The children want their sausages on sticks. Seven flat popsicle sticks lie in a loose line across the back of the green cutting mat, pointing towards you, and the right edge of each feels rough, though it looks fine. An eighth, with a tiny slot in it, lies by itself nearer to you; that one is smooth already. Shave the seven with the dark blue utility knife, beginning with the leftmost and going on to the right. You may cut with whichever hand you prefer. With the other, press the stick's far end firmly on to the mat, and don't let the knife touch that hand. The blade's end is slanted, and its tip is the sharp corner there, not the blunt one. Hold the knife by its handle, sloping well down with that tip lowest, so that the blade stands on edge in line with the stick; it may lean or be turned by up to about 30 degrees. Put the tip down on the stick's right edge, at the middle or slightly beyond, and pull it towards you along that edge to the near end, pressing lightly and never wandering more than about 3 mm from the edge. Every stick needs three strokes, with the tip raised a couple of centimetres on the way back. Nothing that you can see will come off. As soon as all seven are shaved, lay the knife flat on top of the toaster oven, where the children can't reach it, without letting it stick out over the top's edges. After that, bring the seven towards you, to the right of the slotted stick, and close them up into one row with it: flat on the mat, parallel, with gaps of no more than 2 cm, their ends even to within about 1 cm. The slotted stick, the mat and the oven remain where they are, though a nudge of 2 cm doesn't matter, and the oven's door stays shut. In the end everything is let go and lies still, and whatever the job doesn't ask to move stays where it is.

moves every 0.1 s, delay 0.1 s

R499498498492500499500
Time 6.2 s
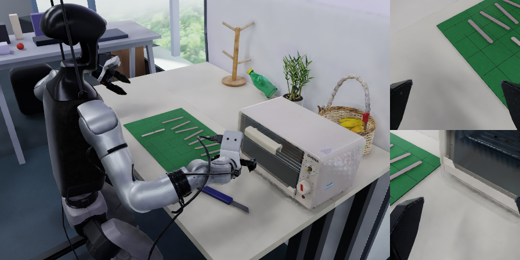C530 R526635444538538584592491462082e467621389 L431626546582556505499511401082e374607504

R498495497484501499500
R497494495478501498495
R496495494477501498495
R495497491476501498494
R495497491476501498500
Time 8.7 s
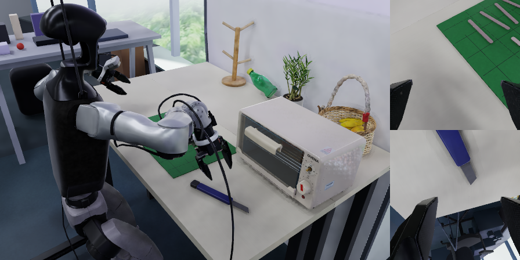C530 R512632422538591482584475549056e483583392 L431626546582556505499511401082e374607504

R506509500491490502500e503495507
R504510499492491503500
R503512498493491505500
R505510501494490504500
R504507501496494503500
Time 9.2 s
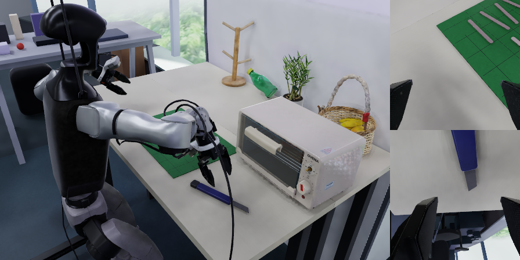C530 R513638422537590475572490569056e485583395 L431626546582556505499511401082e374607504

R503507501496494503500
R503507501497493503500
R504508501496492504500
R504508501496492505500
R504505500497495503500
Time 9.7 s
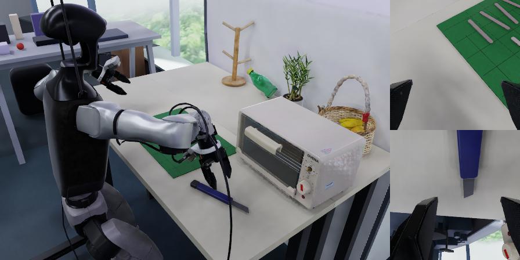C530 R513641423535590474563498578056e485583395 L431626546582556505499511401082e374607504

R503502500
R502500500e501495503
R503500500e501495503
R502500500
hold
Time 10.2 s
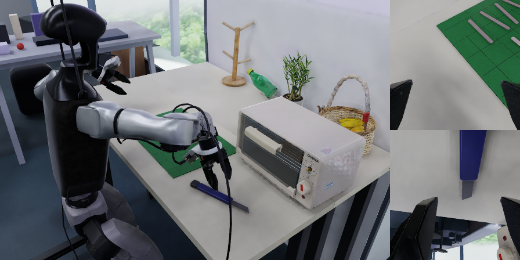C530 R514642423534590473560501580056e485582396 L431626546582556505499511401082e374607504

R503498501
R503498501
R502498501
hold
hold
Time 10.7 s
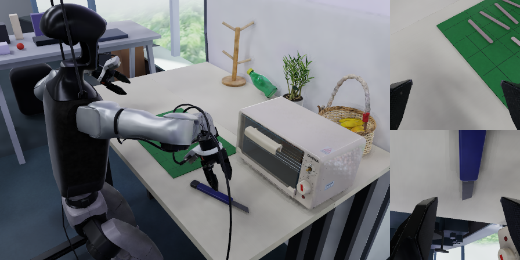C530 R514642423534590473560501580056e485582396 L431626546582556505499511401082e374607504

hold
hold
R495510505500499500490
R490520510500498500490
R490529510500498500485
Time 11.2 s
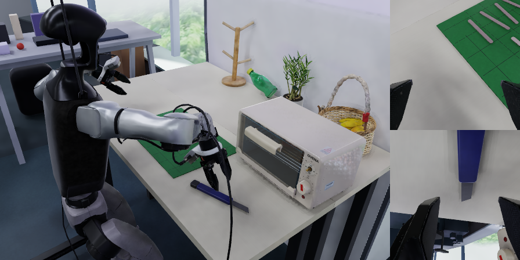C530 R513644424534590474560501580050e486583397 L431626546582556505499511401082e374607504

R494531505500499499490
R499524502500500498491
R502516500500500498495
R503507499500500498495
R502504498
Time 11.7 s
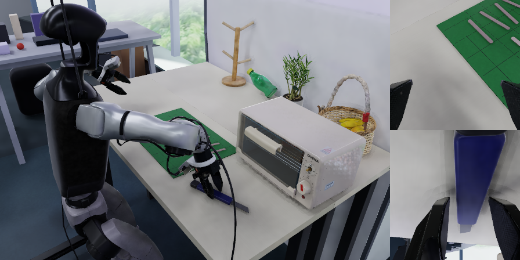C530 R510655426533591474559501581034e488589402 L431626546582556505499511401082e374607504

R501502499500499499466
R500502499500499500467
R500502498499499500478
R500502498499499500478
R500502498499499500478
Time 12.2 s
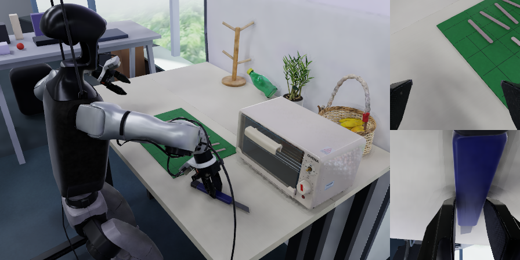C530 R511655426534591475559500581023e488590402 L431626546582556505499511401082e374607504

R500495498
R500488498
R494477508506499503490
R489471519513497505490
R487477520513497505490
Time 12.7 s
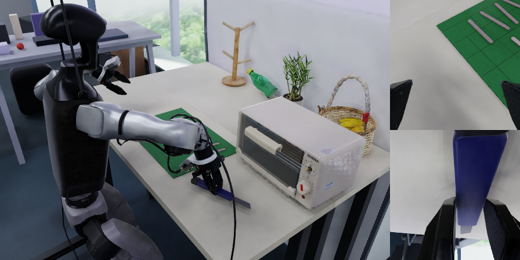C530 R511650427534591478558498581023e487587400 L431626546582556505499511401082e374607504

R484482525514497506490
R481483531516496506490
R484484529515497505490
R483485531515496504490
R482486534516497505490
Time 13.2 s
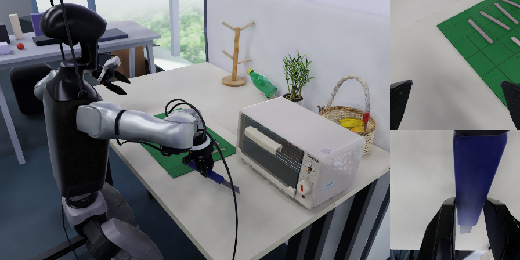C530 R504643437527596499555486583023e486584397 L431626546582556505499511401082e374607504

R483487531514497504490
R481488531515497505490
R480489533516496505490
R481490530514497505490
R481489532514497504490
